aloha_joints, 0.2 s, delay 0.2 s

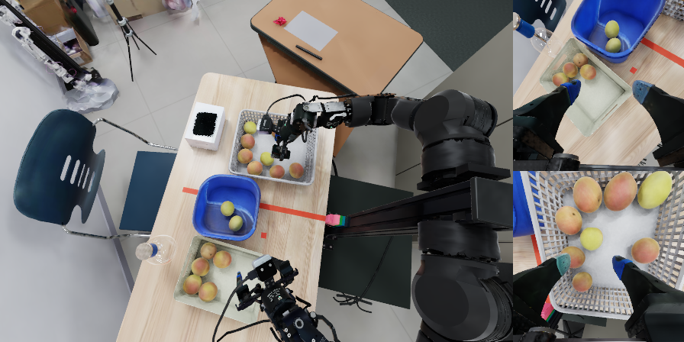R joints 16 37 -22 88 47 -17 -69, 313 -192 105, 31 13 -94, -1 -99 -14, 62. L joints -28 -74 51 104 -48 -18 24, 309 191 187, 53 -41 -75, -77 -60 -22, 77. Camera 314 132 850, 6 -29 -95, -98 -20 0
[-0.480, -1.286, 0.895, 1.809, -0.834, -0.314, 0.416, 0.82, 0.271, 0.639, -0.383, 1.542, 0.812, -0.295, -1.196, 0.66]

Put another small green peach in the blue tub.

[-0.480, -1.286, 0.895, 1.809, -0.834, -0.314, 0.416, 0.83, 0.345, 0.491, -0.459, 1.209, 0.760, -0.178, -1.009, 0.66]
